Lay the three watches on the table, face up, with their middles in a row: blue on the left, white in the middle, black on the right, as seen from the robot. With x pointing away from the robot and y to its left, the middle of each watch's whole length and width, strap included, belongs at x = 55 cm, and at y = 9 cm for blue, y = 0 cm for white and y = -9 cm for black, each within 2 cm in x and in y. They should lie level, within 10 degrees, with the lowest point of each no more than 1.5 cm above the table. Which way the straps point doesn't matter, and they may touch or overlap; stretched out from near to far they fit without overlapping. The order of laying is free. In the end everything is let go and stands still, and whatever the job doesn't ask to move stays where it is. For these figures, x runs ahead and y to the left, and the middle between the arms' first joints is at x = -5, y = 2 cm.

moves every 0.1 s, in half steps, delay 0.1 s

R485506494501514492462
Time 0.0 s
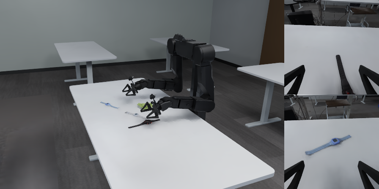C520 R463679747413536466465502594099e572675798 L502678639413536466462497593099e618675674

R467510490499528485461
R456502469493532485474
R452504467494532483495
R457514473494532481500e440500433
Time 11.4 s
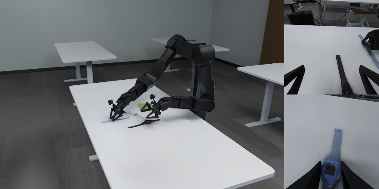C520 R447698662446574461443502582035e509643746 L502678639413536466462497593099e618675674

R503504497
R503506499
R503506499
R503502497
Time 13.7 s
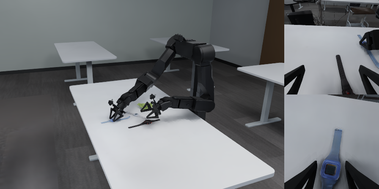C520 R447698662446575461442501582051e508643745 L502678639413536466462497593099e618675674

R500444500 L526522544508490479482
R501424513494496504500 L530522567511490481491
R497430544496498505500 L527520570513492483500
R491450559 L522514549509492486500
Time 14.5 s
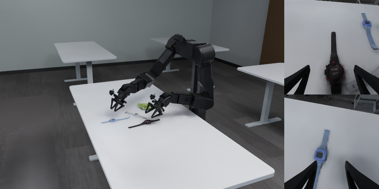C520 R448684674447575462442501582051e506647762 L511686654430559460451500587080e619676686

R506490581 L520514544509492488500e504500517
R507488579 L520514544509494488500e503500503
R509490580 L508504529502502494500
R510490583 L508502507
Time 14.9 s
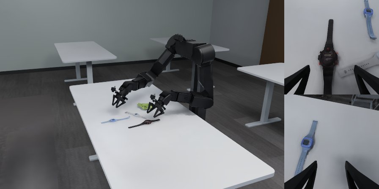C520 R450683689446575462442499581051e506650777 L515689661437567461447499585080e619676689

R505490583 L506500500
R505488585 L506500500e504500467
R507488584 L506500500e504500461
R508488582
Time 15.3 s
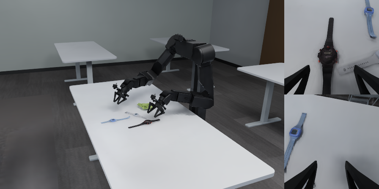C520 R451682703446575462442499581051e508652791 L516689662437567460446499584080e620676688

R508490582
R507488584
R507488584 Le495500474
R506488586 Le495500473
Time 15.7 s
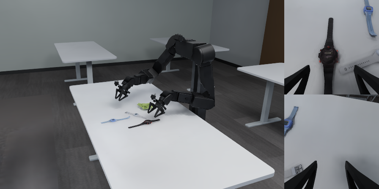C520 R452681718446575462442500581051e512651805 L516689662437567460446500584080e621676685

R506488586 L496498499
R507486584 L496496494
R508486582 L497498497
R506488575
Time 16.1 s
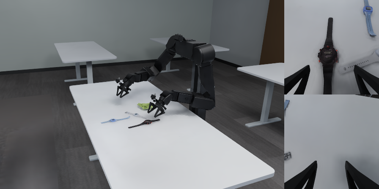C520 R453680732446575462442500582051e516649818 L516689662437567460447500585080e620675682

R506488564 Le497500480
R506490553 Le495500479
R505488543
R505490538
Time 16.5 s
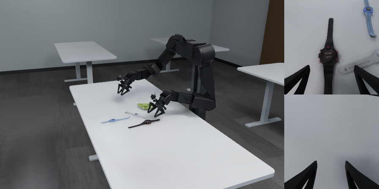C520 R454679743446575462442500582051e520645827 L516688661437566460447500585080e620675680

R503490533
R502492529e518496522
R503492527e516498519
R504494525
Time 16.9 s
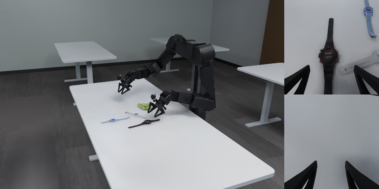C520 R455678747446575462442500582051e522644831 L516688661437566460447500585080e620675680

R504492525
R503492527 Le497500486
R501492520 Le497500486
R501492513
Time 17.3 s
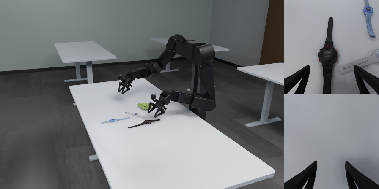C520 R455678750446575462442500582051e523644833 L516689662437567461446499584080e620675679

R502492507
R502492507
R502492507
R502492507
R502496507
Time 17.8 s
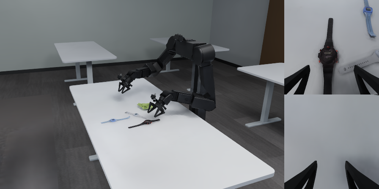C520 R455678750446575462442500582051e523643833 L516688662437567460447500585080e620675678

R500500506
R501500503
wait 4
L490518488
L483532477
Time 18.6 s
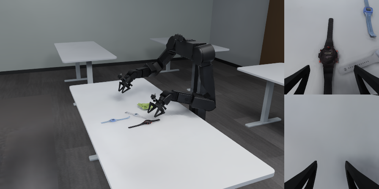C520 R455678751446575462442500582051e524643834 L515689662436566461447499585080e620675678

L486534474
L490530475
L488526481501500496500
L488522481
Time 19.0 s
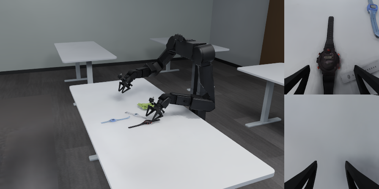C520 R455678751446575462442500582051e524643834 L512694659436567462448499585080e618675675

L489516483
L492516488
L493516491
L493514489
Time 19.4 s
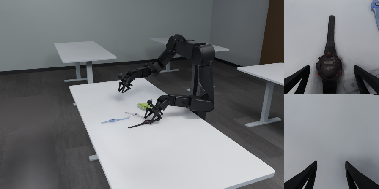C520 R455678751446575462442500582051e524643834 L510697657437567462448500585080e615675674

L493514489
L492514488
L495508492
L500504494
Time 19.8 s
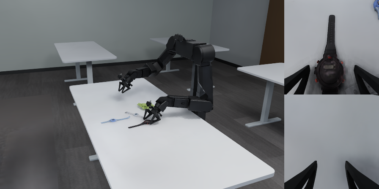C520 R455678751446575462442500582051e524643834 L508699655437568462448500585080e614675673

L501502496
L501502496
L501502496
L501502496
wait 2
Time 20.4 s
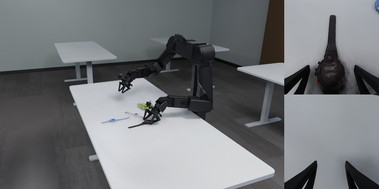C520 R455678751446575462442500582051e524643834 L508699655437568461447500585080e614675673

hold
hold
L501502503500500500460
L502502501500500500460
L501500503500500500460
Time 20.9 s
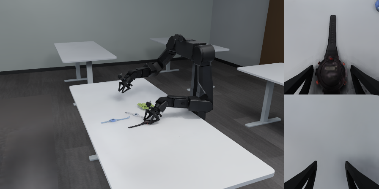C520 R455678751446575462442500582051e524643834 L508699655437568461447500585061e614675673

L501500503500500500460
L502500501500500500460
L501500503500500500460
L501458503
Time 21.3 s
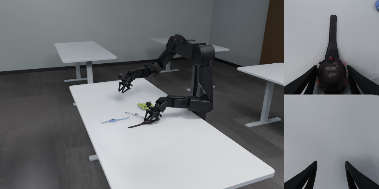C520 R455678751446575462442500582051e524643834 L508699655437568461447500585054e614675673

L499416502
L492420499497500507490
L485446494496500511490
L494482498
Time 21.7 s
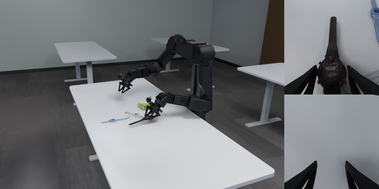C520 R455678751446575462442500582052e524643834 L509691655439569461447500585054e613675673

L498492499
L496490499
L496490499
L497492497
L497490497
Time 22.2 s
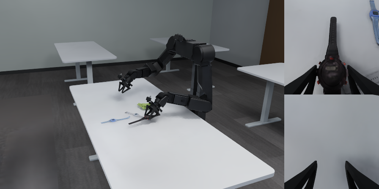C520 R455678751446575462442500582052e524643834 L509690655438568461447500585054e612675672

L498494499
L497494501
hold
hold
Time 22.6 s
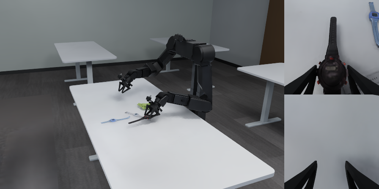C520 R455678751446575462442500582052e524643834 L508689654438568461447500585054e612675672

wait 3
L476500519500506500490
L452500537500510500490
L443502543500510500490
L444510552503510497490
L446516559504512495490
